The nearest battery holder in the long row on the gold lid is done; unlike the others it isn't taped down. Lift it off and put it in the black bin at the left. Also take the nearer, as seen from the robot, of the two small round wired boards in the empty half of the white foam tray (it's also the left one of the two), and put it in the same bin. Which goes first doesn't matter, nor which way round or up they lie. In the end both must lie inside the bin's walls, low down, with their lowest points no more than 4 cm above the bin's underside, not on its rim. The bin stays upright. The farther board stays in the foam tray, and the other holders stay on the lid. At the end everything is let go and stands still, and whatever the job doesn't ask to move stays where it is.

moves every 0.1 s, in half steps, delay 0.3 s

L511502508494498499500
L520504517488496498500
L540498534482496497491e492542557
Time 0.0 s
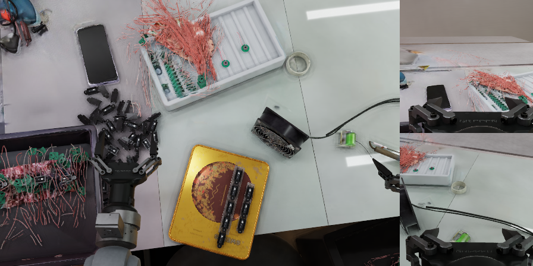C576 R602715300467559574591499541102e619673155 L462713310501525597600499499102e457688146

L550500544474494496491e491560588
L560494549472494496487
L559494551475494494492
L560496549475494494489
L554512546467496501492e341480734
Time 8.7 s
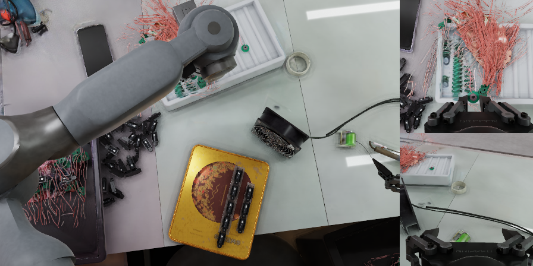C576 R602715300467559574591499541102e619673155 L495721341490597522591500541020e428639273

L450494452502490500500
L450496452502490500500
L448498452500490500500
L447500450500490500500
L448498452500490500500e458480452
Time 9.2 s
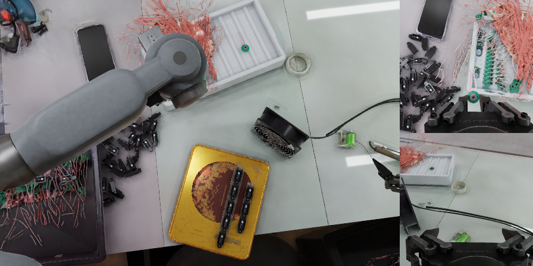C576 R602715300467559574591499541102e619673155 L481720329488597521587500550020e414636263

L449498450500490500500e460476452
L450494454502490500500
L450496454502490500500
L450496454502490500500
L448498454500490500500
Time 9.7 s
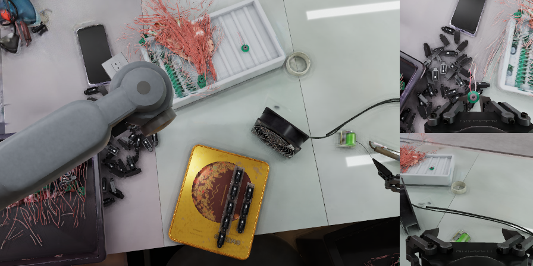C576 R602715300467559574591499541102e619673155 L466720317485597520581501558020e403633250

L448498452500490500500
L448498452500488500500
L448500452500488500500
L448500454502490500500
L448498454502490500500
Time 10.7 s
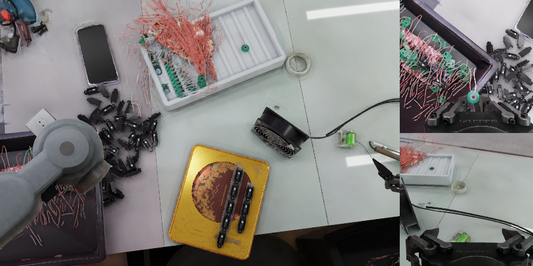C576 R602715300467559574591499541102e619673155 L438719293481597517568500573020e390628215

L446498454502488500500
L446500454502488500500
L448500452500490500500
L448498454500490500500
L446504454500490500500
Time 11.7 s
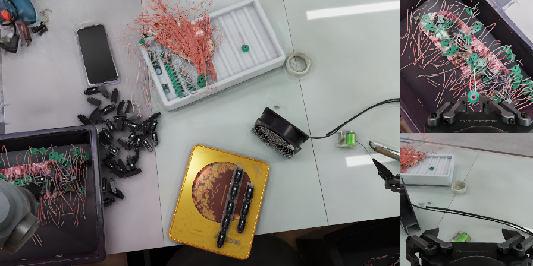C576 R602715300467559574591499541102e619673155 L410720269478597514553500585020e392621179

L470560469
L473564476
L480564483e492490525
L487554492e489494533
L490542497
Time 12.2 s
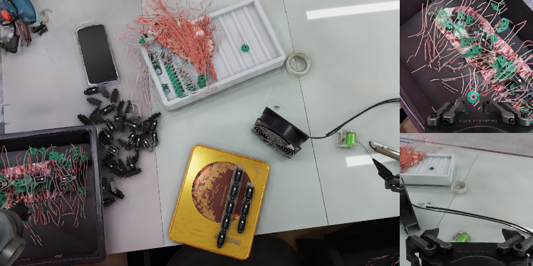C576 R602715300467559574591499541102e619673155 L401733261477596514551500586020e394618172

L494524499
L496522497
L496522501
L494522497
L496518499
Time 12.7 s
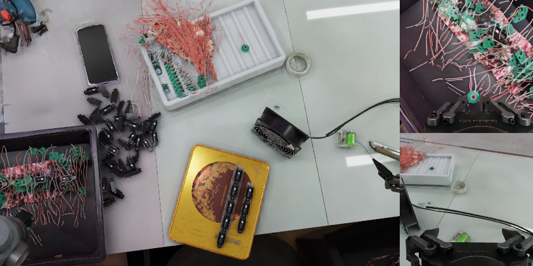C576 R602715300467559574591499541102e619673155 L399744259477597513551500586020e392617177

L498516502
L498514502
L496514499
L496514499
L498510502
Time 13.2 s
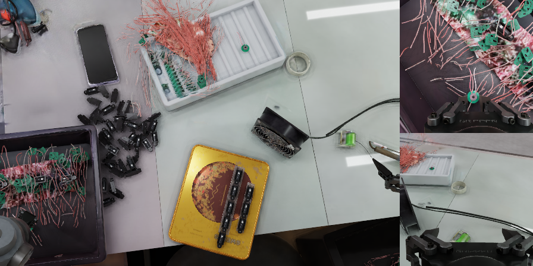C576 R602715300467559574591499541102e619673155 L398748258477597513551500586020e391618179

L498504502
hold
hold
hold
hold
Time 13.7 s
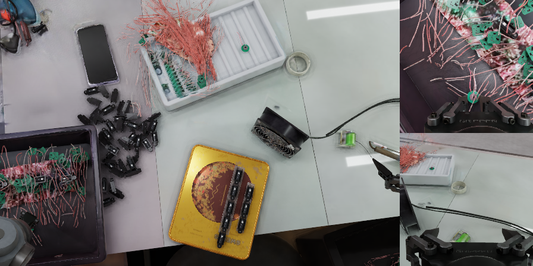C576 R602715300467559574591499541102e619673155 L398751258477597513551500586020e391619181

L500500502500500500518
L500500502500500500518
L500500502500500500514
hold
hold
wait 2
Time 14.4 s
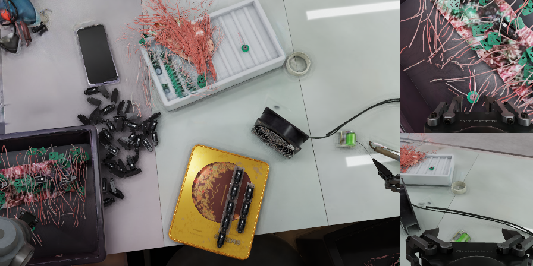C576 R602715300467559574591499541102e619673155 L398751258477596513551500586037e391618180

L504480501
L508460501
L510438503
L514430502
L518426503
L524428503500504498500
L534432503498512498500
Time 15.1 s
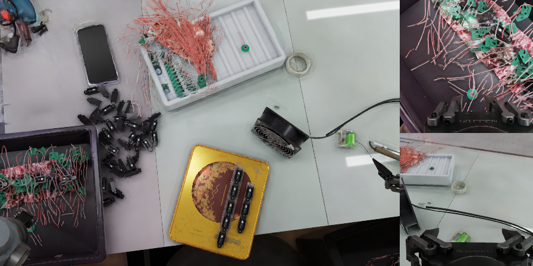C576 R602715300467559574591499541102e619673155 L399742257477597512551501586037e393617176

L540436504498516500500
L552448501496520497500
L561456501494524497500e500490500
L567470498494524497500e496492512
L573482496494526497500
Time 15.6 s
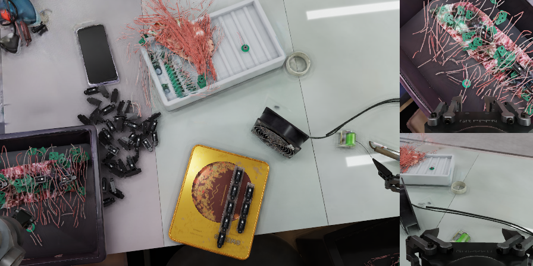C576 R602715300467559574591499541102e619673155 L406726257479597512558502582037e395615169

L576494493492526497500
L576500495492526497500
L578504495492526497500
L576504495494526497500
L576504493495526495500
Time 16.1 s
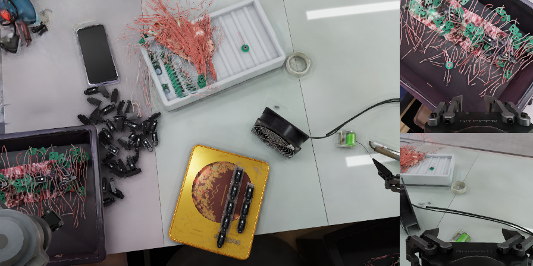C576 R602715300467559574591499541102e619673155 L423720257484598510574505567037e394616173

L574504492492526497500
L574504492492526497500
L576504495492526497500
L574504494492526497500
L574504494494526497500
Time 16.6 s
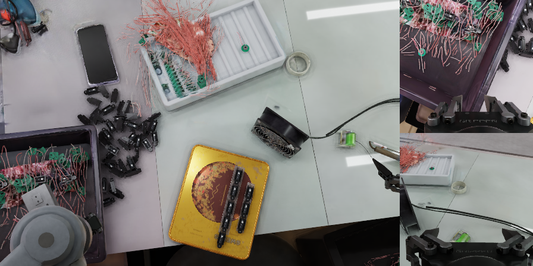C576 R602715300467559574591499541102e619673155 L442721255489599507587507548037e390622187

L572504492494524497500
L574506492492524497500
L572506492492524497500e514552585
L572506494492524497500e519542590
L574504494493524495500
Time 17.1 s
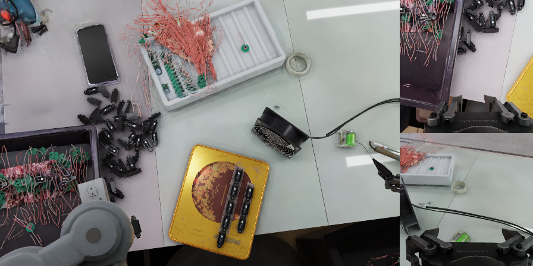C576 R602715300467559574591499541102e619673155 L461722254492600503596507527037e389630207

L569504498494524497500
L567508498494524499500e539500607
L567510496492526499500
L567514498492524497500
L565518499494524497500
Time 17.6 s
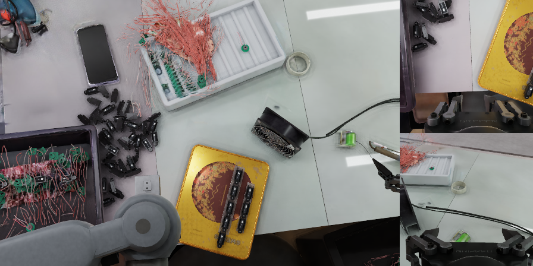C576 R602715300467559574591499541102e619673155 L480724252496600498600504504037e396639232

L563526495494524499500e560496587
L561530495492524499500e564488588
L550532501496516499500
L542532500498510500500
L535528497498506500500e544488545
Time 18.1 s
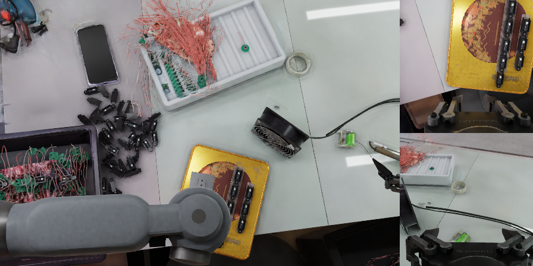C576 R602715300467559574591499541102e619673155 L498728251497600492598501481037e409641255

L518516499e529466535
L509512505
L514514500
L516516498
L512514498e521480521
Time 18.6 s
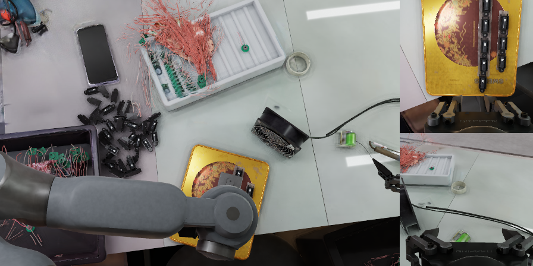C576 R602715300467559574591499541102e619673155 L507734251497600491597500474037e421639268

L510512499e521474521
L505510505
L508510501
L510510501500502500500
L506508499e513490510
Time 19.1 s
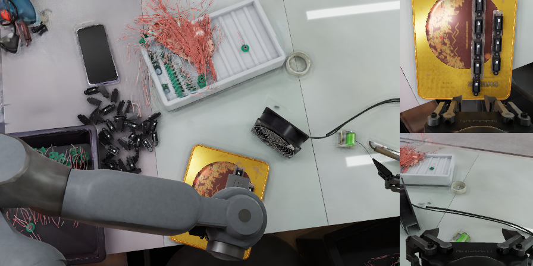C576 R602715300467559574591499541102e619673155 L510738250497600491597501474037e426637272

L502504500e507488507
hold
hold
hold
hold
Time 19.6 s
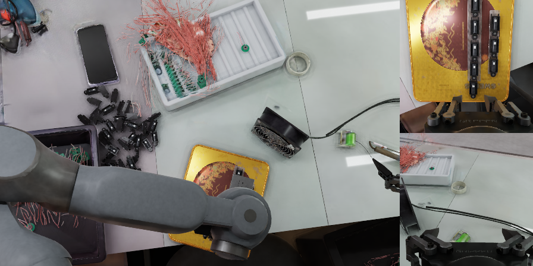C576 R602715300467559574591499541102e619673155 L512739250497600491596501473037e428637274

L500512500
L502524500
L500530498
L500528498
L500524498
L502514498
L500510498
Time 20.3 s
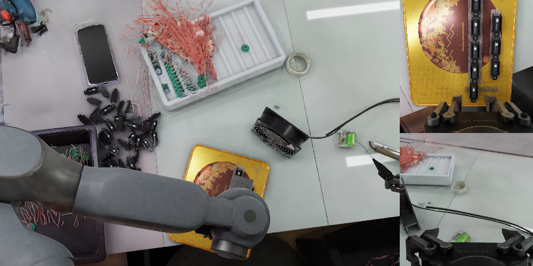C576 R602715300467559574591499541102e619673155 L512743251497600491596501473037e429639274

L500512498
L500516498
L500518498
L500516498
L500510498498502500494
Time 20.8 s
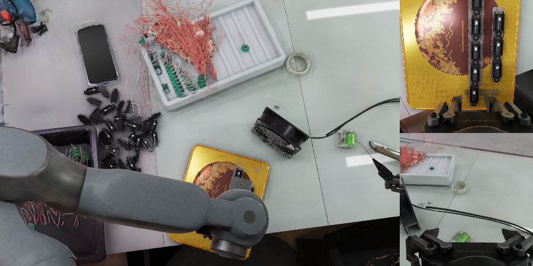C576 R602715300467559574591499541102e619673155 L512747251497600491596501473037e430641274

L502504498498502500494
L500502498500502500488
L500500498500500500488
L500500498500500500488
L501500496500500500488
